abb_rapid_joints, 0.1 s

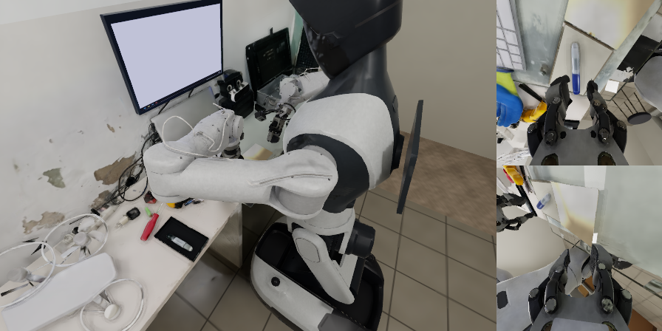R joints -148 8 132 -119 49 12 47, 287 -189 81, 1 71 -71, -9 -70 -70, 37. L joints -10 -59 14 -110 1 5 -68, 340 55 78, 4 -12 -99, -95 -31 0, 30. Camera -45 530 747, 37 -57 -74, -83 -55 1
T_ROB_R: MoveAbsJ [-148.0,7.7,131.7,-118.8,48.5,12.1,46.9], vmax, fine, tool0;
T_ROB_R: g_MoveTo 37.3;
T_ROB_L: MoveAbsJ [-10.3,-58.7,13.9,-109.6,1.4,5.4,-67.9], vmax, fine, tool0;
T_ROB_L: g_MoveTo 29.7;

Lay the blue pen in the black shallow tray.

T_ROB_R: g_MoveTo 38.1;
T_ROB_L: MoveAbsJ [-10.3,-58.7,13.9,-109.6,1.5,5.5,-67.9], vmax, fine, tool0;
T_ROB_L: g_MoveTo 32.3;
